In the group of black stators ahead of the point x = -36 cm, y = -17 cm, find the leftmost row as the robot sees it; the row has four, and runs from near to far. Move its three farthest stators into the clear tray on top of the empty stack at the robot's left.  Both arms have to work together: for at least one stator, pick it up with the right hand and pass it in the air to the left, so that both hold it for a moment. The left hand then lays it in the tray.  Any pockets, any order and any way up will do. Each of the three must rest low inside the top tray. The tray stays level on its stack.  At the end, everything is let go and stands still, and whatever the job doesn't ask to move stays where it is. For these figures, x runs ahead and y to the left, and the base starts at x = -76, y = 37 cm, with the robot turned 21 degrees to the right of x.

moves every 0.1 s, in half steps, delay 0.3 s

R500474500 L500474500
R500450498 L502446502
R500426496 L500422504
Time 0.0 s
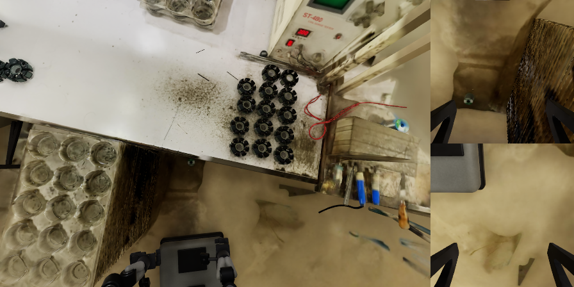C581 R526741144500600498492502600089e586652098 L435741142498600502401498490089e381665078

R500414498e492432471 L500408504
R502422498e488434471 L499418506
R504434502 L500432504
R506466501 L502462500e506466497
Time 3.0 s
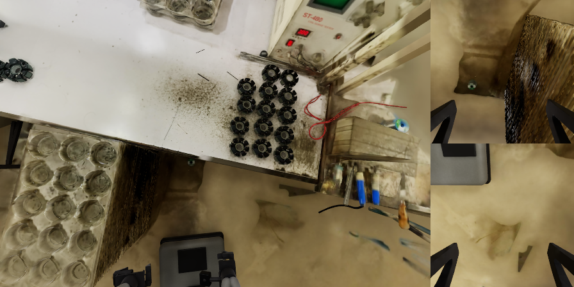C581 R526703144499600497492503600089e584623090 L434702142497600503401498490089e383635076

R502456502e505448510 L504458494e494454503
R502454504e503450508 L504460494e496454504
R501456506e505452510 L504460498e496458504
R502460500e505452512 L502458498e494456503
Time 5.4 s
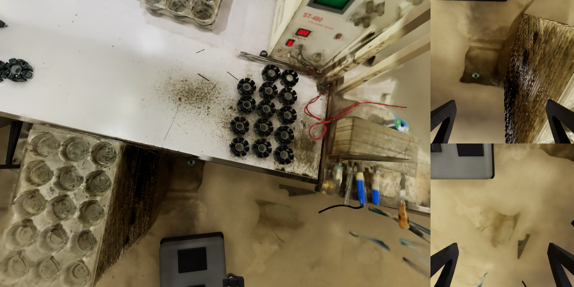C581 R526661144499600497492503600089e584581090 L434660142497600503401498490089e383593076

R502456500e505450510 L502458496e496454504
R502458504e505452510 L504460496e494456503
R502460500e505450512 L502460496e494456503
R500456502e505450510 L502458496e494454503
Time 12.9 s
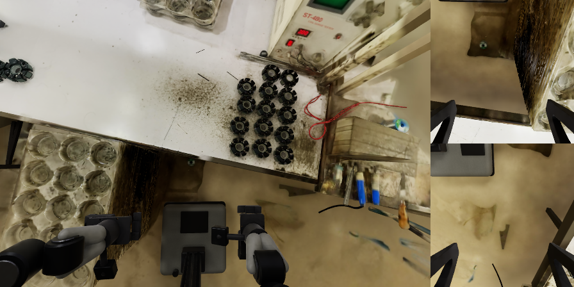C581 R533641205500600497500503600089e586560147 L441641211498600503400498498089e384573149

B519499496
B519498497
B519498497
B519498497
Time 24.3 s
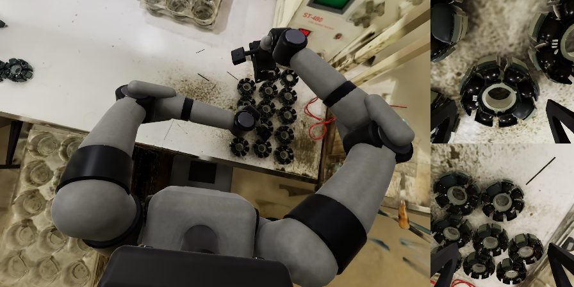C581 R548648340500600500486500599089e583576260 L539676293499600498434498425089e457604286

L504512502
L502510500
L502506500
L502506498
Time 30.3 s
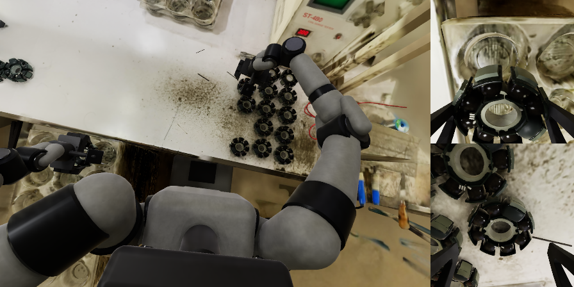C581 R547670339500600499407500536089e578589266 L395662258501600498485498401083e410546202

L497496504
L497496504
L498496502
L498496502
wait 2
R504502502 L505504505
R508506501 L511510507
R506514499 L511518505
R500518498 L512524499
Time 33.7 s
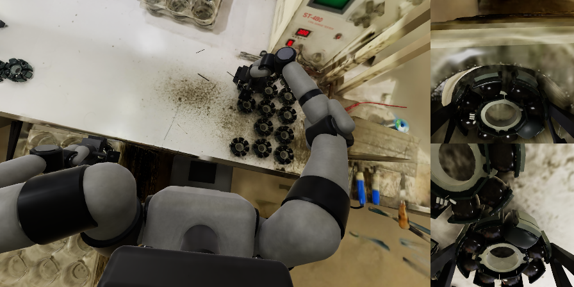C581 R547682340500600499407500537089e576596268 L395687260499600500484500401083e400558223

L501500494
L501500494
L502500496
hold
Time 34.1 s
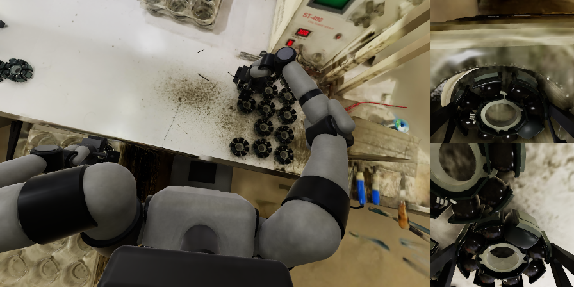C581 R548682340500600499407500537089e576596268 L395688260499600500485500401083e400559223

hold
hold
R500498500500500500460 L500498500500500500514
R500498500500500500460 L500498500500500500508
R500498500500500500460 L500498500500500500507
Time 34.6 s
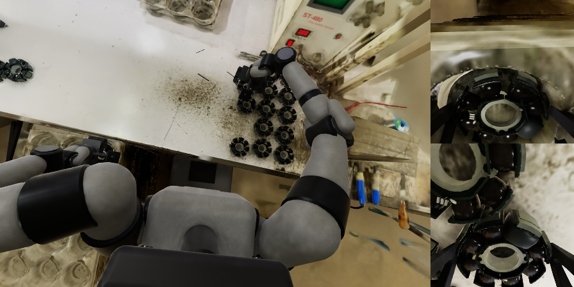C581 R548682340500600499407500537089e576596268 L395688260500600499485499401083e400559223

R500498498500500500460
R500498500500500500460
hold
hold
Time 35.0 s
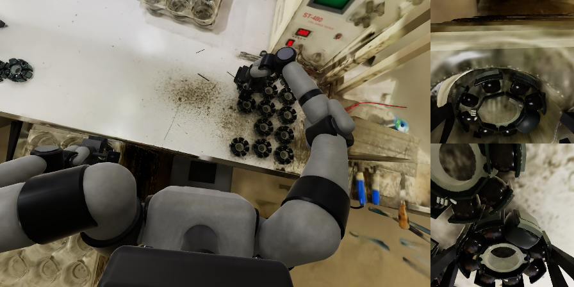C581 R548682340500600499407500537083e576596268 L395688260500600499485499401089e400558223

L500494502
L500490504
R500494498 L502482504
R500490500 L500474504
R500476500 L503466506
R498460500 L503462506
R498420504505498507490 L502446504
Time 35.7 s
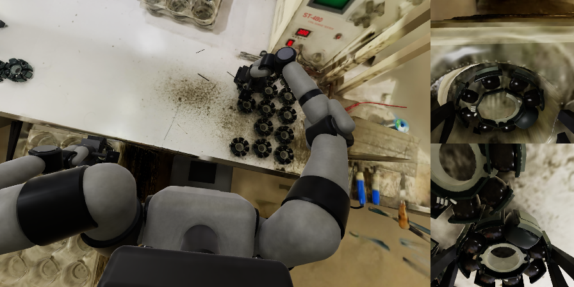C581 R548682340500600499407500537083e576595268 L395686260499600499486499401089e400557221

R500390504506498515490 L498432502
R498386502510496529490 L503400510502502496500
R494398499513496541490 L509376511499500492500
R474416485514496551490 L534384528499498474500
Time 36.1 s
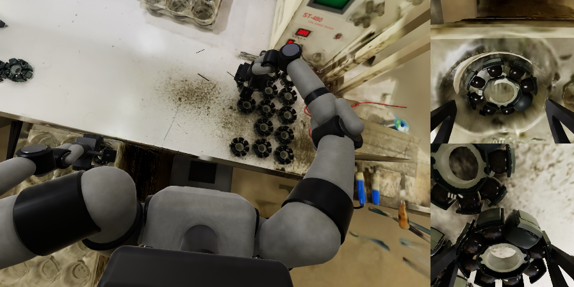C581 R546670339493600500407494535083e580591265 L396676260501600499486499401089e404552213

R463424476514496551490 L553410536497498458500
R446442466512494551490 L570444548494502450500
R437454461512494551490 L579464555494502450500
R430470456512494551490 L592482560492504449500
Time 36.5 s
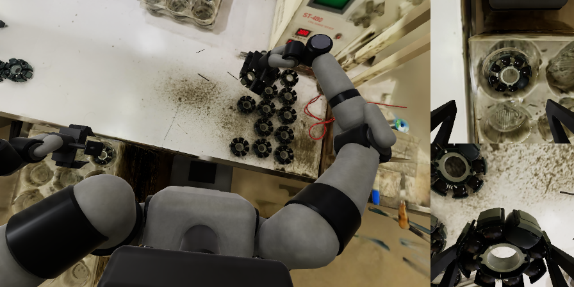C581 R541653336463593508412462530083e587586258 L403655265519598497487499401089e408547205

R430484456512494549490 L593492555490504449500
R433492458512496549490 L591494558492502449500
R430494456512496551490 L596492559492502449500
R428492454512494551490 L593494557492504449500
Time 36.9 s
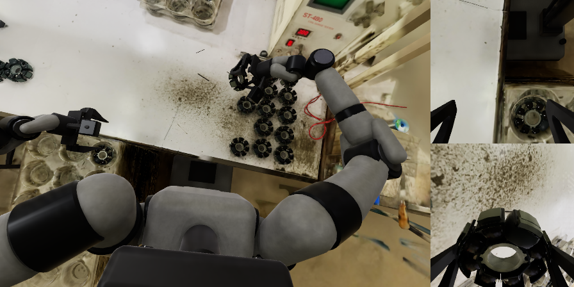C581 R527646328432572512430431521083e593590251 L419649278553585494488500401089e403551215

R426490456512494549490 L595492557494504448500
R426490456512494551490 L593494555492504449500
R426488456512494551490 L593492555492504449500
R427486460512494549490 L593492555492504449500
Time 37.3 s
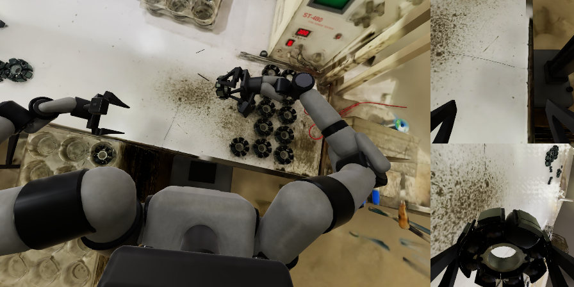C581 R512646318411544514458410512083e595602246 L437647291580560492489501401089e399561230

R429484460510494547490e467600478 L595494553492504449500
R446482472508496537490e467592476 L594494547494504450500
R459486475506496530490 L591494540494502452500
R474490483504496516490 L581496523496502464500
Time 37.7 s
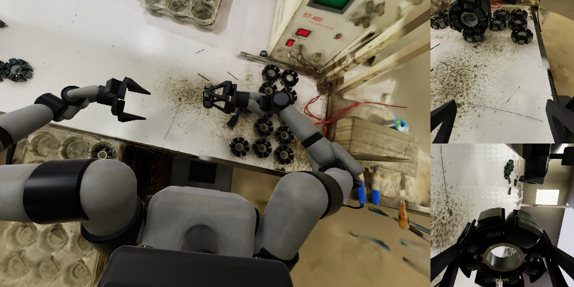C581 R500646311402514513486401503083e593616242 L455645303596527489489500401089e398575244

R490482499503500508490e484534486 L572498512497502478500
R498480504e484532486 L561496503499502490500
R494486499 L554494500
R491490491498498504490 L545498491e500512502
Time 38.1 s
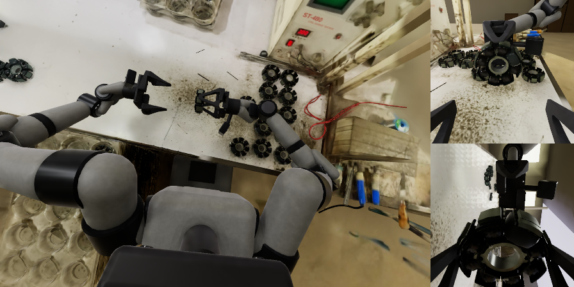C581 R495646308401502511498400500083e588628239 L471645309599502488488499401089e399587253

R491486495 L539496491e500510502
R498484502e485526490 L525498493
R498492502e480532486 L517504492
L513500492
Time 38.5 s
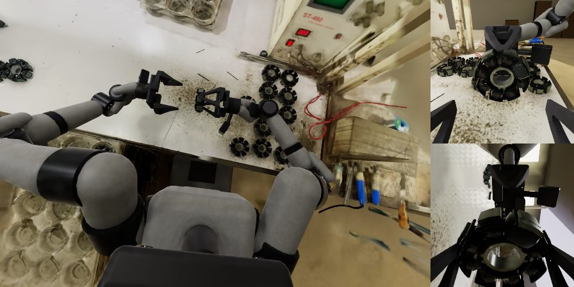C581 R494645307401502511498400500083e587631237 L480643310599500489489501401089e400590255

R497502494 L511498493
L507498493
L507498493
L505500493
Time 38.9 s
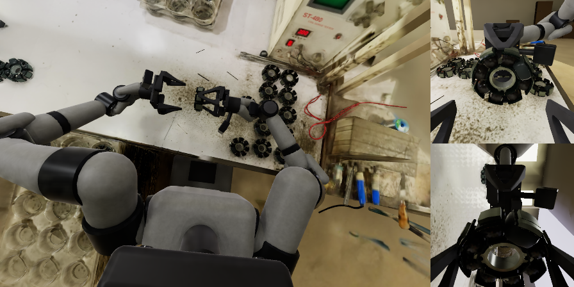C581 R494645308401501512499400500083e585634236 L481644310599500489489500401089e401591255

L505500493
R502496502 L503498496
L504498498
hold
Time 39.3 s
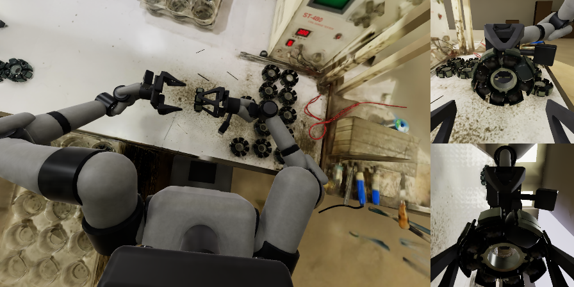C581 R494645307401501512499400500083e585635235 L481644309599500488488500401089e401591255

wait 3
L510496499
L520496498
L524496495
L522496497
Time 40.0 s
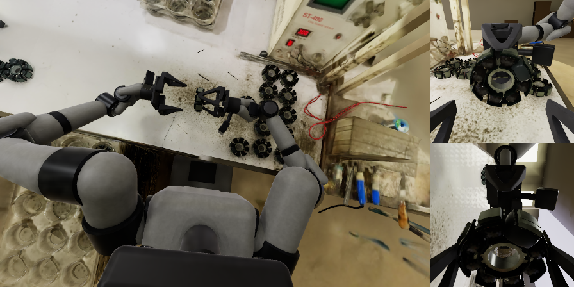C581 R494645307401501512499400500083e585635235 L482644309599501488488500401089e401591255

L518498498
L518496498
L518498498
L518498498
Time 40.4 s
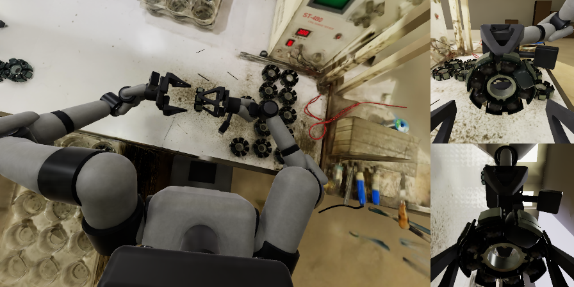C581 R494645307401501512499400500083e585635235 L487644308599501488488500401089e401592256

L518498496
L518498496
L520496498
L520496498
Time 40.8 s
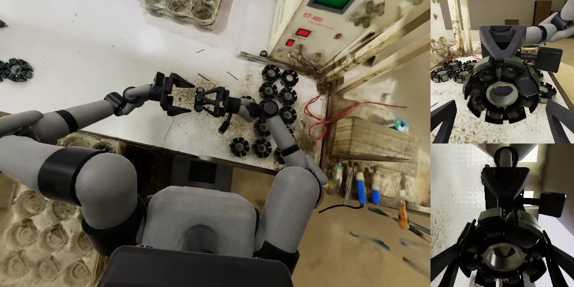C581 R494645307401501512499400500083e585635235 L490644308599501488488500401089e402592257

L516496498
L514498498
L510500499
L510498497
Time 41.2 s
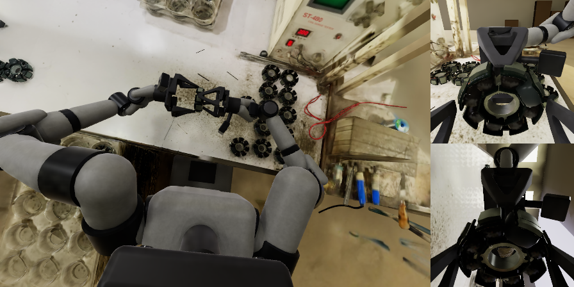C581 R494645307401501512499400500083e585635235 L494644308599500488488500401089e403593258

L506498497
hold
hold
hold
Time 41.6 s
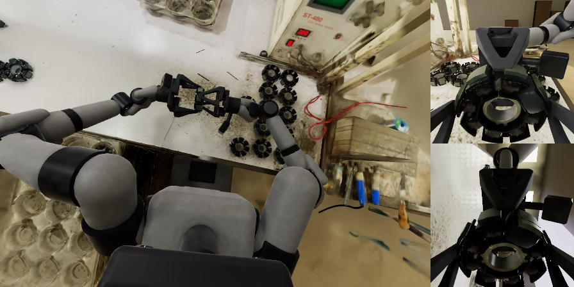C581 R494645307401501512499400500083e585635235 L495644307599500488488500401089e403593258

L500498500500500500460
L500498500500500500460
L500498500500500500460
L500498500500500500460
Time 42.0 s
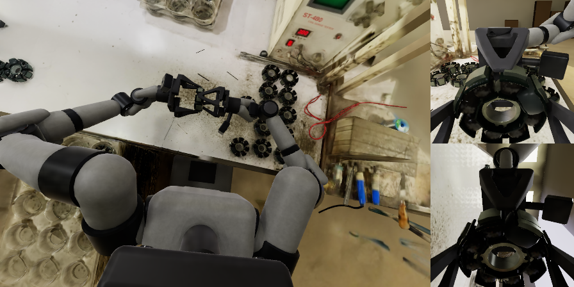C581 R494645307401501512499400500083e585635235 L495644307599500488488500401083e403593258

L500498500500500500460
hold
hold
hold
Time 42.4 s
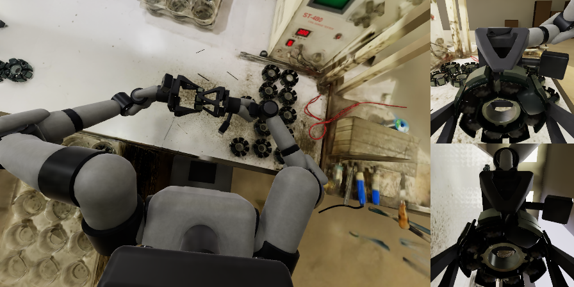C581 R494645307401501512499400500083e585635235 L495644307599500488488500401083e403593258

hold
hold
hold
R500498500500500500514
R500498500500500500508
R500498500500500500508
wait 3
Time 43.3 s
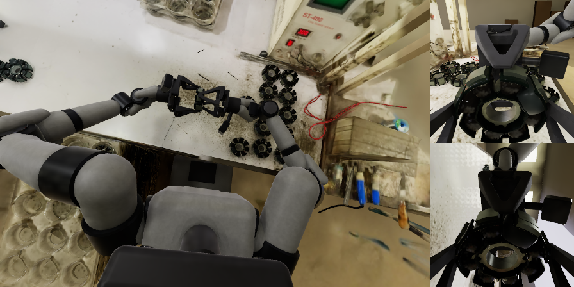C581 R494644307401501512499400500089e585635235 L495644307599501488488500401083e403593258

hold
R506502499
R512502499
R532500496 L484498502
R550500496e510500481 L468498504
R591500489e523492469 L420502502501500508490
R619504482 L376502505502496516490
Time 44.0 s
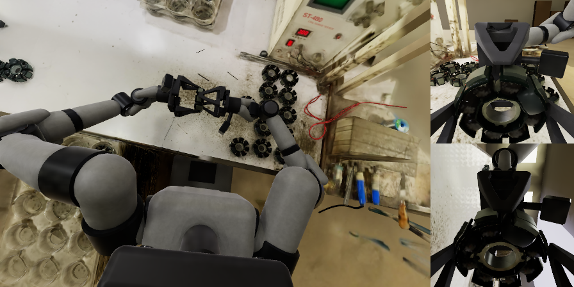C581 R496644307401501511499400500089e586634234 L495644307599500487487500401083e402592257

R614512480493500477500 L358504491504494532490
R597512484491500455500 L364498476507496541490
R593508485493500442500e565388486 L372496459507500545490
R595502487495500442500e553384486 L374498455507500545490
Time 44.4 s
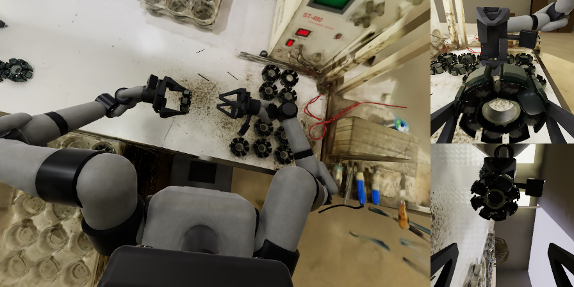C581 R516643305401504512497400501089e593627229 L476646305599511488488498401083e399584251

R595506483493500442500 L373500451508500547490
R597506482491500445500 L374498453508498547490
R595504483491500445500 L375498448505498546490
R597506482491500445500 L375498444505498546490
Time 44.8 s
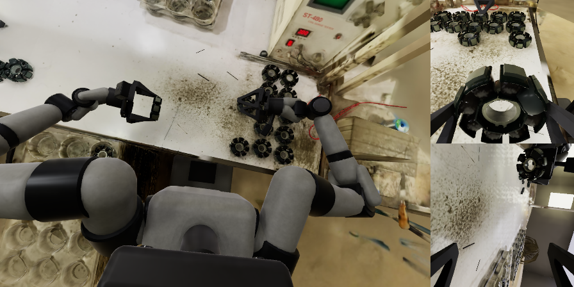C581 R535643303410541511459409504089e603607226 L451647296590543488487499401083e397568238

R599502484493500444500 L380500436505498546490
R599500484493500444500 L385498431505498546490
R601500484491502445500 L394496422507498545490
R599500484491502445500 L399496413508496547490
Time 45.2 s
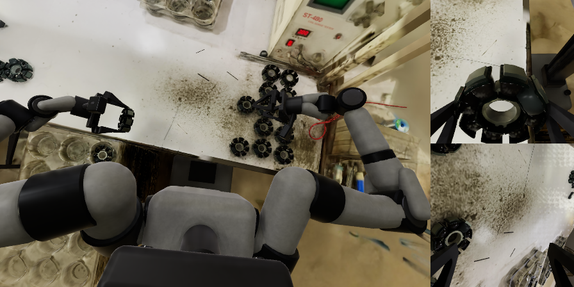C581 R552644300431572508428431507089e606587225 L427647284571570489486499401083e400556225

R599498486494502446500 L410496402508496547490e551444423
R599496486494502446500 L419496395507496545490e559446422
R593496485494502450500 L434498383505496546490
R583496486495502456500 L441498376505494546490
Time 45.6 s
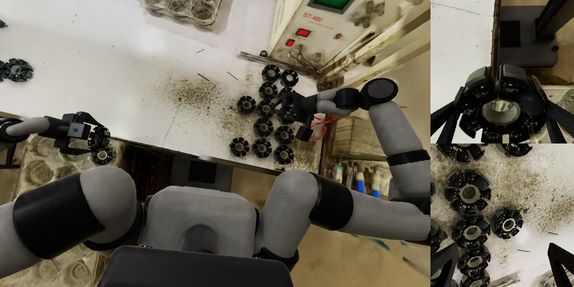C581 R571644297464593504407463510089e606577223 L408648266544589493486499401083e408546209

R565498488496502466500 L448494389507496543490
R551498490495502474500 L449498395507496543490
R529500492496502486500 L462514420506496530490
R512500497 L473526441504496516490
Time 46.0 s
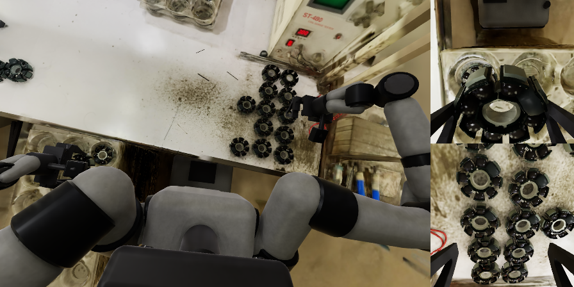C581 R587643295493600502401493511089e605572222 L397649242515599496486498401083e420540194

R503502496 L479534476503500508490
R505502495 L485540490
R505502495 L494536503
R504502498 L494530503
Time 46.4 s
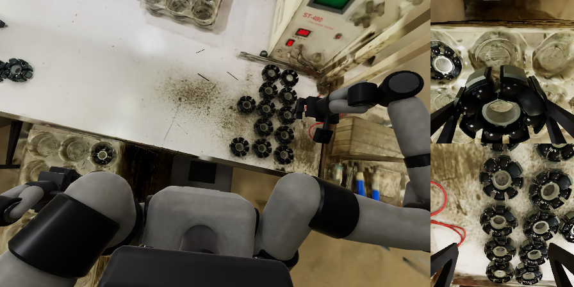C581 R590643294500600500401500511089e605571222 L393654229501600498488498401083e427540185

R504502498 L490520497
L490512499
L492506499
L492502497
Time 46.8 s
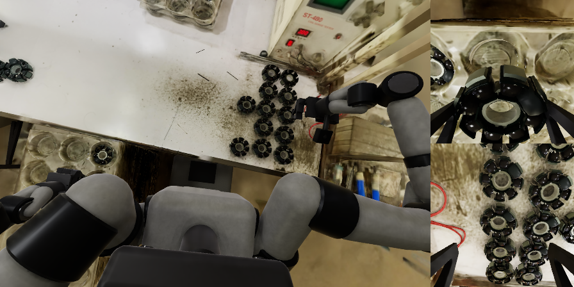C581 R590643294499600500401499511089e605571222 L393661229501600499487499401083e423542187

L491498495
L489498495
L489498495
L491498495
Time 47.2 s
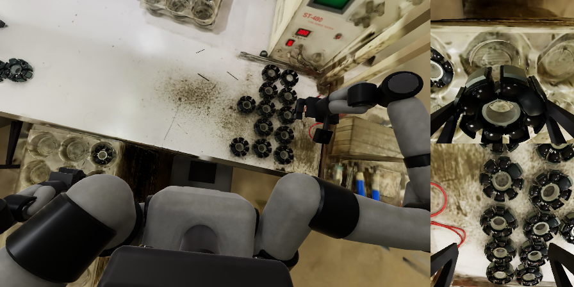C581 R591643294499600500401499511089e605571222 L393662230501600499487499401083e422543188

L496498498
L496498500
hold
L498504504
L501510510
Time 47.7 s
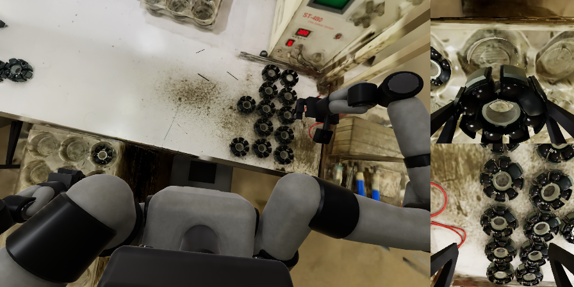C581 R591643294499600500401499511089e605571222 L392662229501600499487499401083e422543188

L503520508
L502526502
L502534498
L502540500
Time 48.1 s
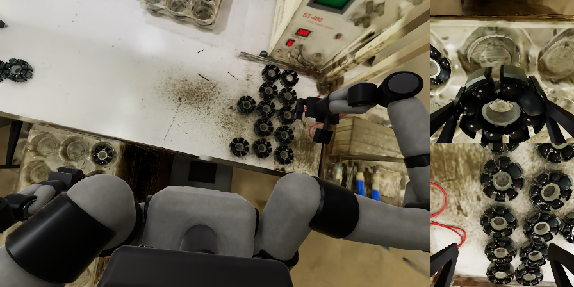C581 R591643294499600500401499511089e605571222 L392664230500600499487499401083e420544189

L502540502
L502536504
L500530504
L503526506
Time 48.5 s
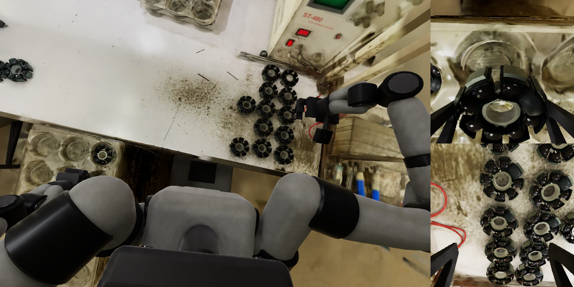C581 R591643294499600500401499511089e605571222 L392672229500600498488498401083e415547194

L502522504
L502520502e481502543
L502518502e481502545
L504518498
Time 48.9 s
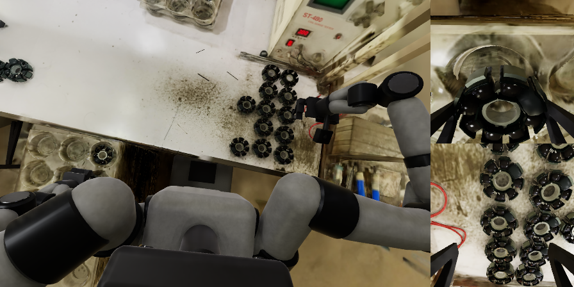C581 R591643294499600500401499511089e605571222 L392678229500600499487499401083e410549199

L506518497
L502518498
L504518496
L504518498e486506538
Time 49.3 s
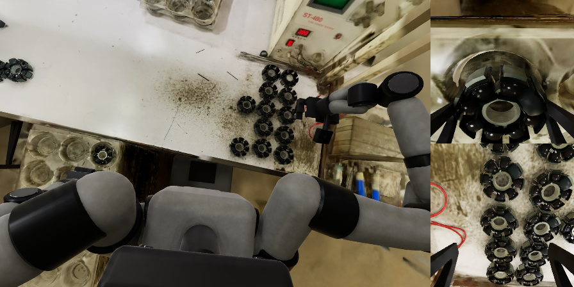C581 R591643294499600500401499511089e605571222 L391681231500600500486500401083e407550206

L502518498e487506540
L504518498
L508514499
L502512498
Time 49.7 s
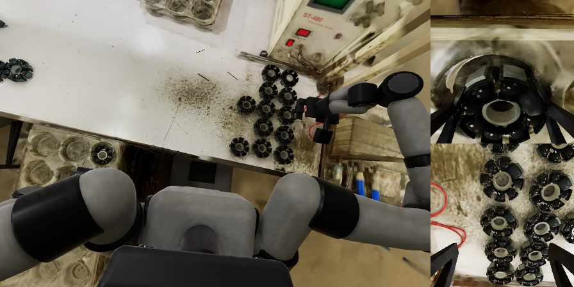C581 R591643294499600500401499511089e605571222 L391685230499600499486499401083e405552210

L502510498
L501510494
L501506494
L501502494
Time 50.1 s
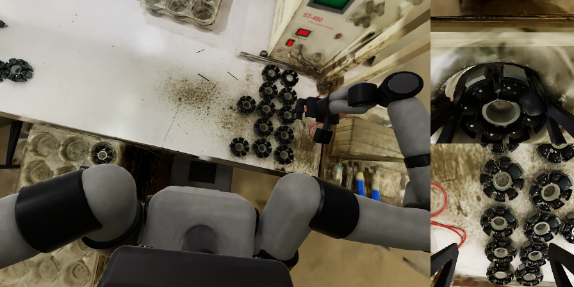C581 R591643294499600500401499511089e605571222 L392687231500600500486500401083e403554214

L502500496
L502500496
L502500496
L502500496
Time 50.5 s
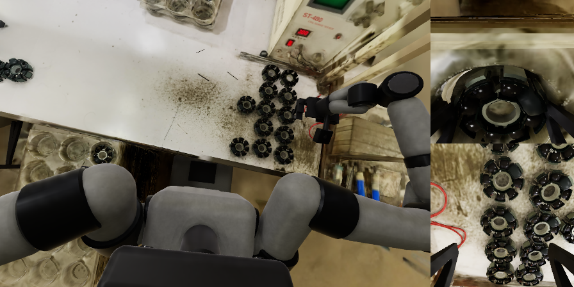C581 R591643294499600500401499511089e605571222 L392688231500600500486500401083e403555215

L502500496
hold
hold
hold
hold
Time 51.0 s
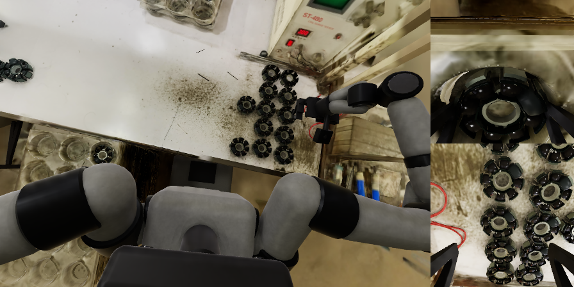C581 R591643294499600500401499511089e605571222 L392688231500600499487499401083e402555215

L500498500500500500514
L500498500500500500508
L500498500500500500507
hold
hold
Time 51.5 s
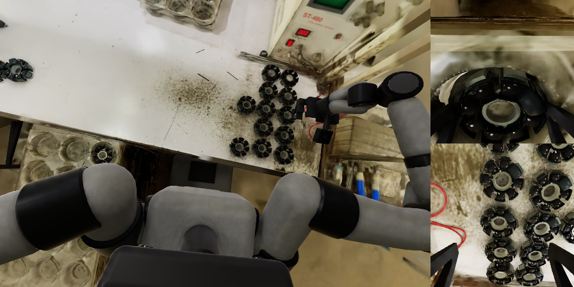C581 R591643294499600500401499511089e605571222 L392688231500600499487499401086e402555215

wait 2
L500492502
L500488504
L500482504
L505476509
L503468508
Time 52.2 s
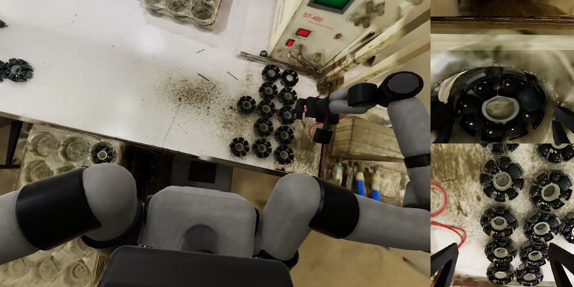C581 R591643294499600500401499511089e605571222 L391688230500600499488499401089e403554214

L502464504
L500448504e532462462
L500432504e543454453
L502398504
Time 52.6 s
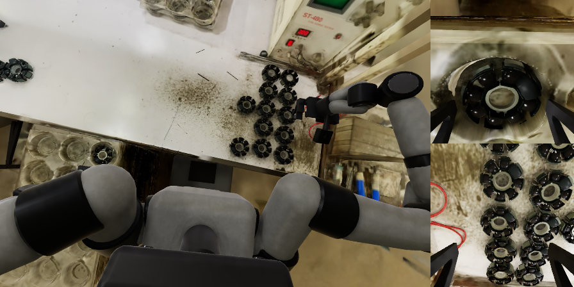C581 R591643294499600500401499511089e605571222 L392683231500600499488499401089e407550209

L508374503
L524382550
L543408575
L570450600500508500500
